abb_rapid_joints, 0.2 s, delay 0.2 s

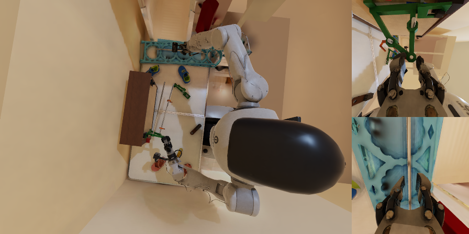R joints 12 -26 -81 -63 20 -5 -4, 348 -673 46, 44 -23 -87, 4 -96 28, 29. L joints 92 -72 -79 -99 -18 -2 -49, 386 59 243, 49 -87 -3, 8 1 100, 25. Camera 323 -55 1189, 1 -4 -100, -99 -12 0
T_ROB_R: MoveAbsJ [11.7,-25.8,-81.5,-63.0,19.5,-4.8,-4.2], vmax, fine, tool0;
T_ROB_R: g_MoveTo 29.1;
T_ROB_L: MoveAbsJ [91.6,-72.3,-79.1,-99.0,-18.2,-2.4,-48.8], vmax, fine, tool0;
T_ROB_L: g_MoveTo 25.0;

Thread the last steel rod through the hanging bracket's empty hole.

T_ROB_R: MoveAbsJ [7.4,-27.5,-79.7,-60.3,21.5,-5.8,-4.6], vmax, fine, tool0;
T_ROB_R: g_MoveTo 29.9;
T_ROB_L: g_MoveTo 11.8;
